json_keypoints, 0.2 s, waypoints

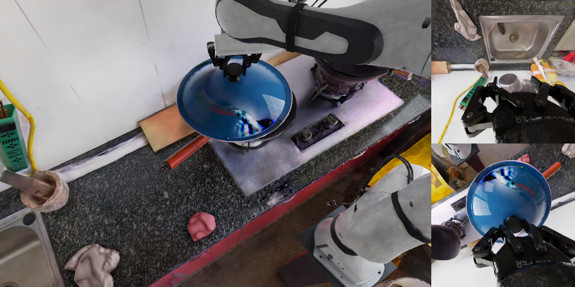R 479 -345 413, 0 1 -100, 43 90 0, 47. L 349 511 412, 48 0 -88, 0 100 0, 88. Camera 51 -23 971, 42 -26 -87, -53 -85 0
{"right": {"points": [479.4, -345.9, 532.8, 464.7, -375.6, 412.7, 493.2, -315.0, 412.9]}, "left": {"points": [290.9, 511.1, 516.9, 348.5, 565.1, 411.6, 348.9, 457.3, 411.8]}}

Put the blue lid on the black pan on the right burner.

{"right": {"points": [481.2, -384.6, 532.5, 475.6, -396.3, 412.4, 486.9, -372.4, 412.5]}}
